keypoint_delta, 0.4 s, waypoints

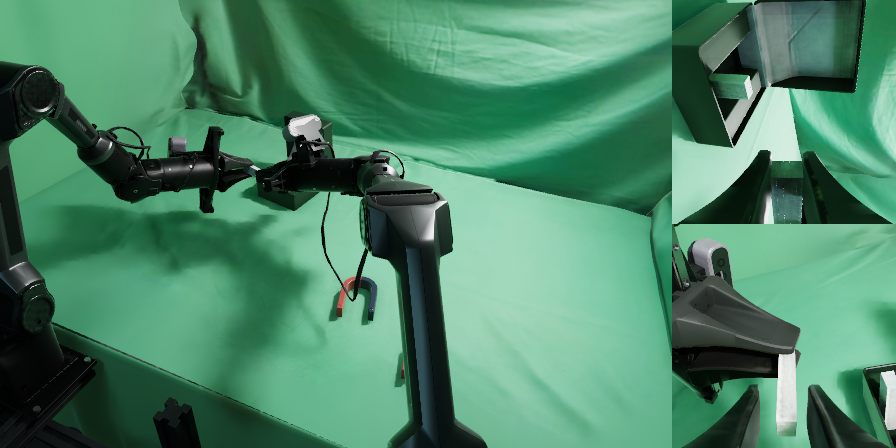R -119 541 879, -81 30 49, 57 23 79, 23. L -168 545 907, 77 26 58, 21 -97 15, 15. Camera 655, 0 60 80, 100 -1 0

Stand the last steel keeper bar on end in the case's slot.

R528492486501512496508516501 L503499499496514500501485507
